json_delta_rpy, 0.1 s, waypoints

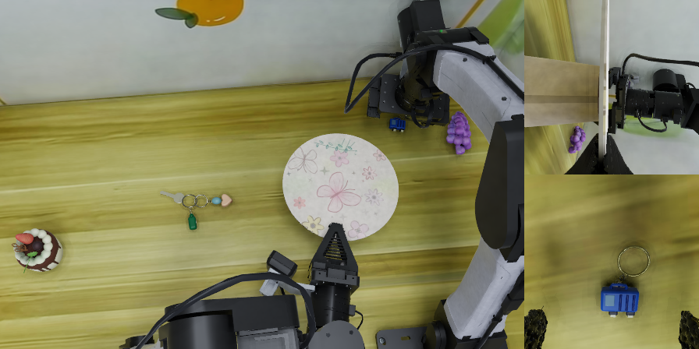R 394 -225 43, 16 -4 -99, -22 -98 0, 84. L 177 -74 100, 98 -22 -4, 4 -1 100, 3. Camera -10 52 834, 36 -3 -93, -8 -100 0

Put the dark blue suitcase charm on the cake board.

{"right": {"position": {"x": -2.3, "y": -3.8, "z": -14.0}, "rotation": {"roll": 0.4, "pitch": -0.1, "yaw": -0.1}, "grip": 0.49}, "left": {"position": {"x": 0.6, "y": 0.4, "z": -0.5}, "rotation": {"roll": 0.3, "pitch": 0.1, "yaw": 0.0}, "grip": 0.37}}
